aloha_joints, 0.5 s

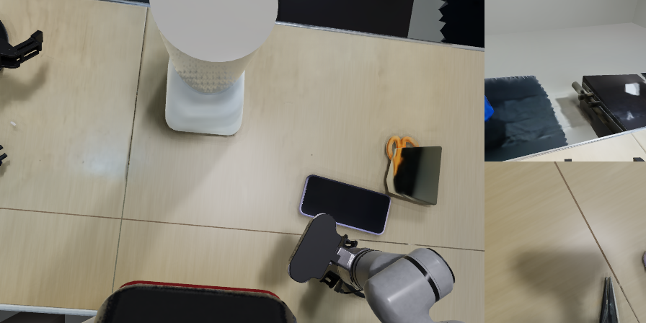R joints -13 105 -127 -118 -162 -90 150, 113 -232 22, 0 0 -100, 89 -45 0, 43. L joints 1 -123 58 93 125 65 -131, 418 310 154, 76 -25 -60, -28 -96 4, 66. Camera 161 10 848, 13 -9 -99, 8 -99 10
[0.023, -2.141, 1.008, 1.631, 2.185, 1.140, -2.280, 1.00, -0.229, 1.832, -2.214, -2.056, -2.831, -1.569, 2.614, 0.66]

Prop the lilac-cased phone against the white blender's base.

[0.023, -2.141, 1.008, 1.631, 2.185, 1.140, -2.280, 1.00, -0.177, 1.799, -2.060, -2.264, -2.709, -1.819, 2.811, 1.00]
